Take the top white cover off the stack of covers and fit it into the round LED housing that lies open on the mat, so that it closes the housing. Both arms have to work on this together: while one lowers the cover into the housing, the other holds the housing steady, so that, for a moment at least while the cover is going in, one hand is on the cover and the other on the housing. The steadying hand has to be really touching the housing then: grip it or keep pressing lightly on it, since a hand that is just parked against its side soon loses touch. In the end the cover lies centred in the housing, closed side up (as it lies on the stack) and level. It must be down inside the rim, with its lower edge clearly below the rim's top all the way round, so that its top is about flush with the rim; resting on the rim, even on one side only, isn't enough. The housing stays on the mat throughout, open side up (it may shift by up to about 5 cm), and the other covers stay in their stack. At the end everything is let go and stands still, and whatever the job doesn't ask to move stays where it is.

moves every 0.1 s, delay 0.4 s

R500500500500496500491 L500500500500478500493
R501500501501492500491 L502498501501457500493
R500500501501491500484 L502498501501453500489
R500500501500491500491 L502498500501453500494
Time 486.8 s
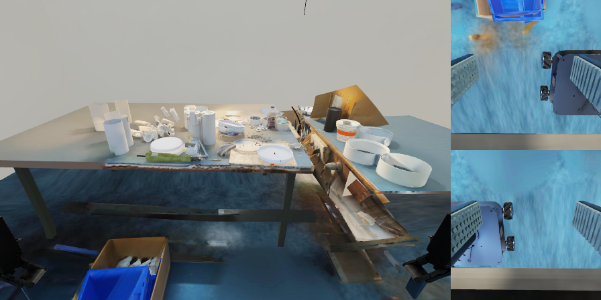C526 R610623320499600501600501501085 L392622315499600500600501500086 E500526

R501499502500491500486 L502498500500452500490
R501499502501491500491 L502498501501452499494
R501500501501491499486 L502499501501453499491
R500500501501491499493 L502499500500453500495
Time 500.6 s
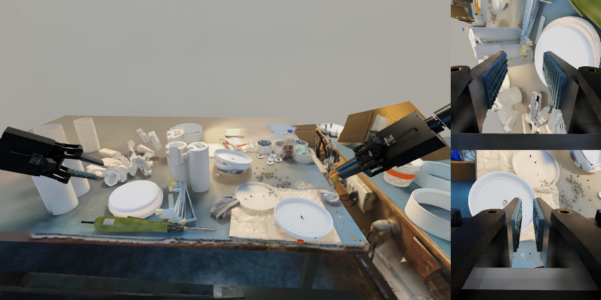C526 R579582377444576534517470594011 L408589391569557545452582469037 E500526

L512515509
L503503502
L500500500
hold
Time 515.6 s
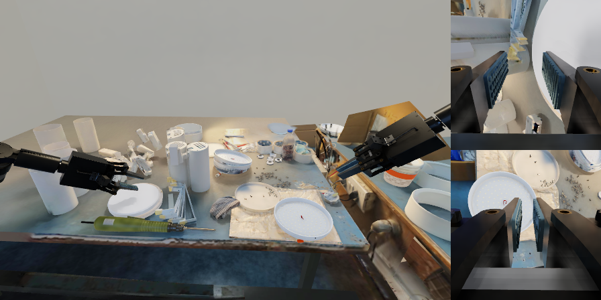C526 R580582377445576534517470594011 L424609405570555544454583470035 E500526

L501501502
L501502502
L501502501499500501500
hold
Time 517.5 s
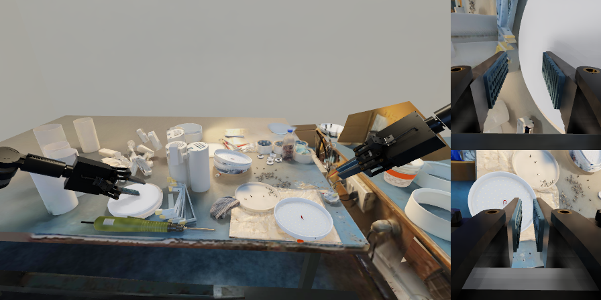C526 R580582377445576534517470594011 L424615406569558544451581469035 E500526

L490501501
L489501501
L490501502
L491501502
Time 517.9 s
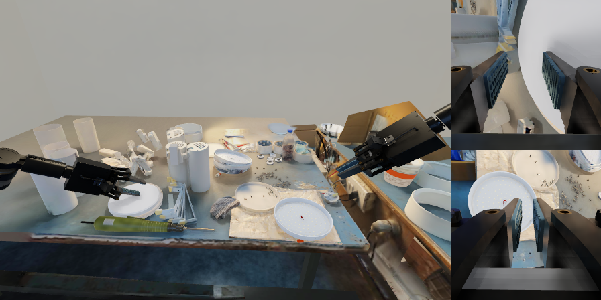C526 R580582377445576534517470594011 L424615406569557544452582469035 E500526

L492501501
L492501501
L492501501
L493500500
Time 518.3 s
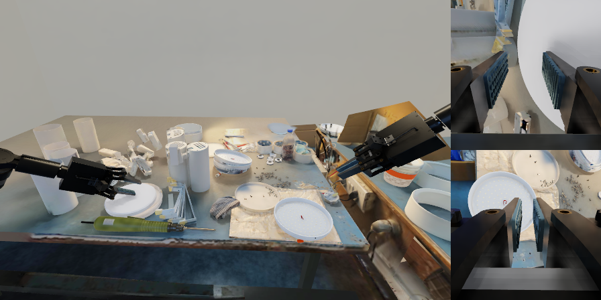C526 R580582377445576534517470594011 L420615407569557544452582469035 E500526

L494500500
L494501501
L494500501
L497500501
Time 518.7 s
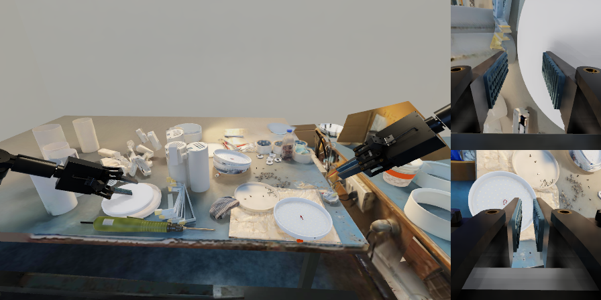C526 R580582377445576534517470594011 L417615407569557544452582469035 E500526

L499497500
L500493500
L500491500
L500490500
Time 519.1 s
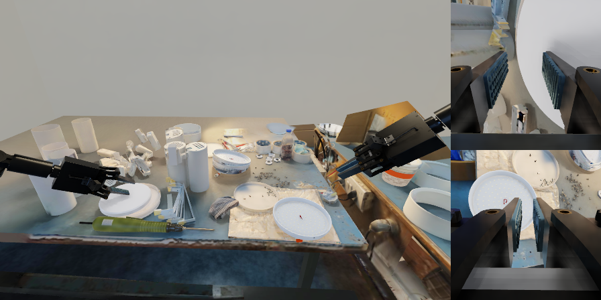C526 R580582377445576534517470594011 L414615407569557544452582469035 E500526

L500494500
hold
hold
hold
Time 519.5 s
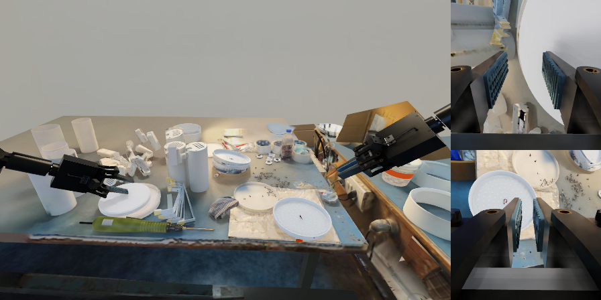C526 R580582377445576534517470594011 L414613407569558544452582469035 E500526

L505502498
L509503496
L510504496
L508503497
L505502498
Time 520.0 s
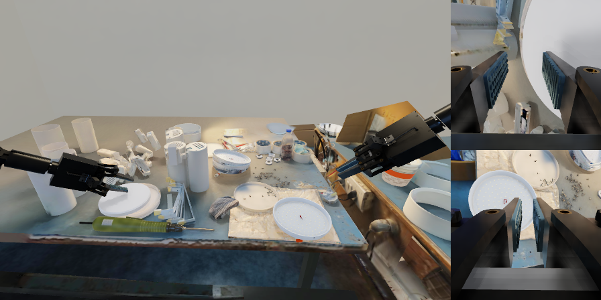C526 R580582377445576534517470594011 L415612407569558544452582469035 E500526

L501503500
L499504500
L500503500
L500502500
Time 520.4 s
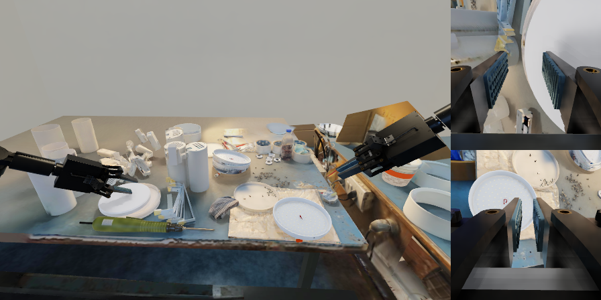C526 R580582377445576534517470594011 L418613406569558544452582469035 E500526

L499503500
L499503500
L497502499
L495501499
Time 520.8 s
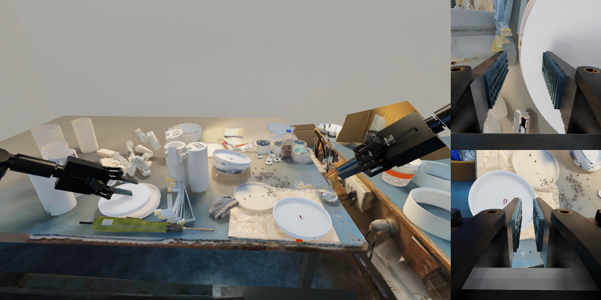C526 R580582377445576534517470594011 L418615405569558544452582468035 E500526

L496501499
L497500499
L496500499
L495501499
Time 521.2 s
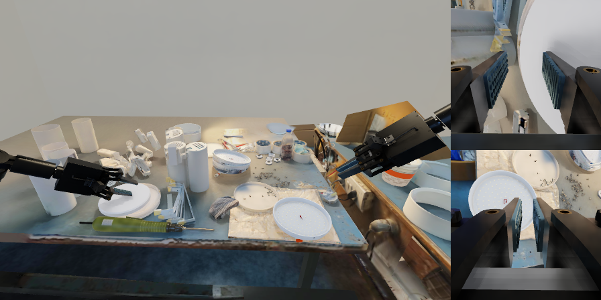C526 R580582377445576534517470594011 L418615405569557544452582469035 E500526

L496501499
L498497499
L500493500
L500492500
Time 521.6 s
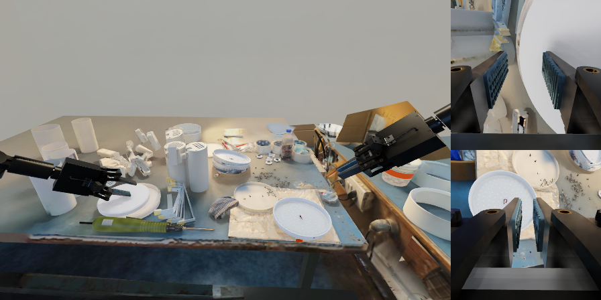C526 R580582377445576534517470594011 L417615405569557544452582469035 E500526

L500491500
L500494500
L500498500
hold
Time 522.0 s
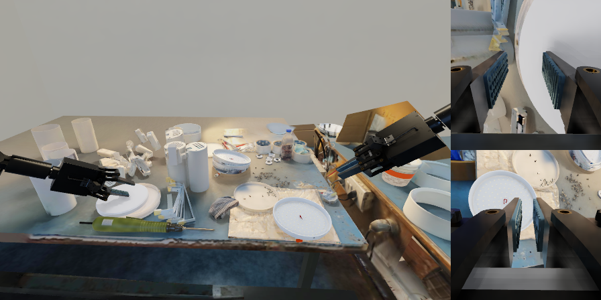C526 R580582377445576534517470594011 L416614404569558544452582469035 E500526

hold
L492501496501500498500
L472503484501501495500
L448503472502501492500
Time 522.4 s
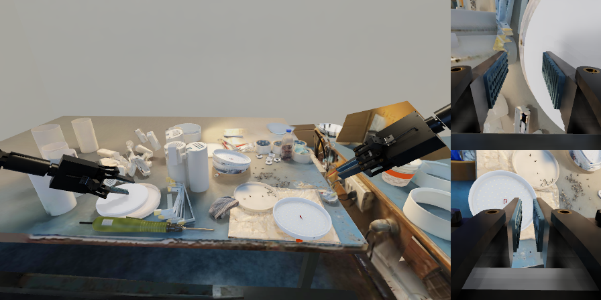C526 R580582377445576534517470594011 L416613404569558544451582469035 E500526

L437499466505501490500
L441495468506499491500
L460495479505498494500
L482498491502499498500
L497499498
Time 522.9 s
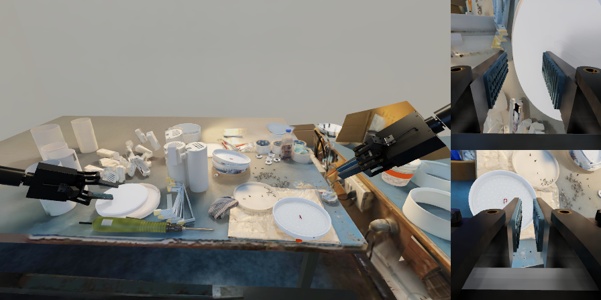C526 R580582377445576534517470594011 L402613396574550544457587474035 E500526

hold
hold
hold
hold
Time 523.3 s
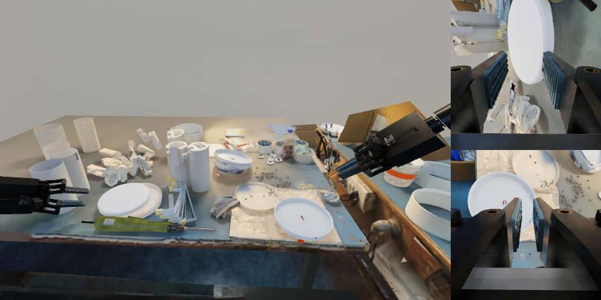C526 R580582377445576534517470594011 L386612389577543548464591477036 E500526

L503505500501500499500
L507510501501500497500
L508512501501501497500
L507510501501501498500
L504511500501500498500
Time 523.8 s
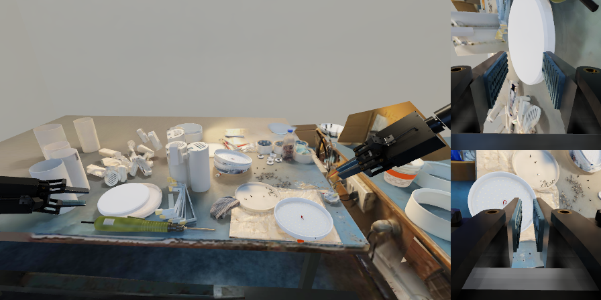C526 R580582377445576534517470594011 L387612389577542548464591478036 E500526

L501513500501500498500
L500514500501500498500
L500509500
L502508501501500499500
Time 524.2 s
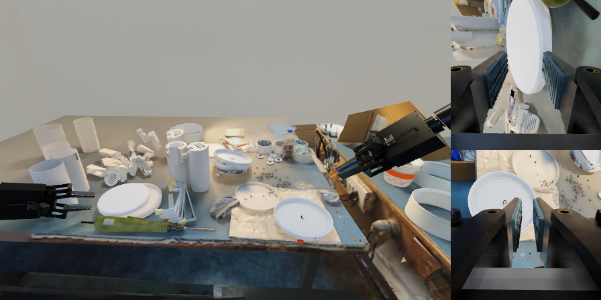C526 R580582377445576534517470594011 L390616389579539548467592480036 E500526

L503510502501500498500
L505508502
L506504503
L507501505
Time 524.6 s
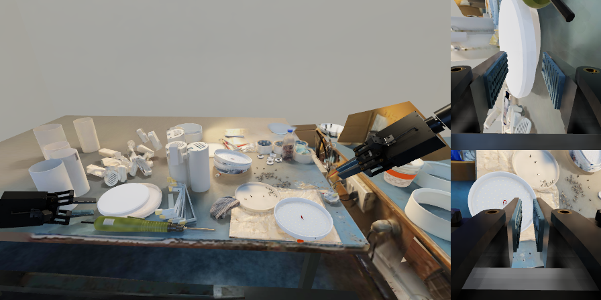C526 R580582377445576534517470594011 L391621389580536548469593481036 E500526

L509500505
L510500505
L509500506
L506500504
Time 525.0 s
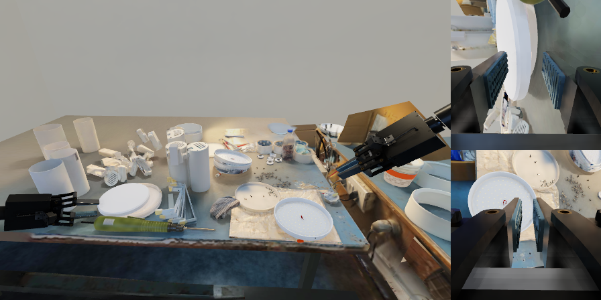C526 R580582377445576534517470594011 L392624390580535549471594481036 E500526

L505500503
L505500503
L504497502501500499500
L501494500502500498500
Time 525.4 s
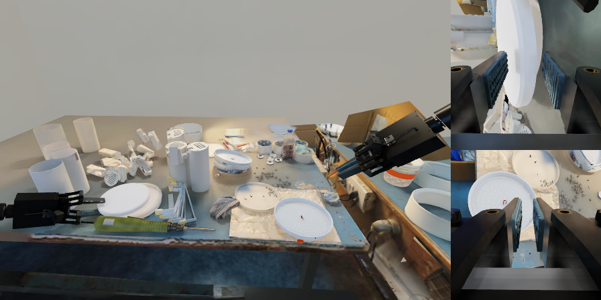C526 R580582377445576534517470594011 L396624392580535549471594482036 E500526

L499490500503500495493
L499486500504500493493
L499485500504500492488
L499484499504500492494
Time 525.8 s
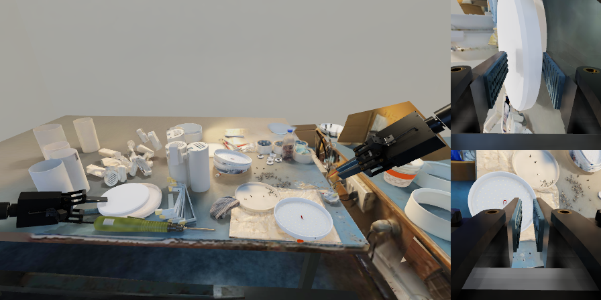C526 R580582377445576534517470594011 L397623393580534549471594482036 E500526

L500491500503500496474
L500498500501500499477
L500500500500500500485
L500500500500500500485
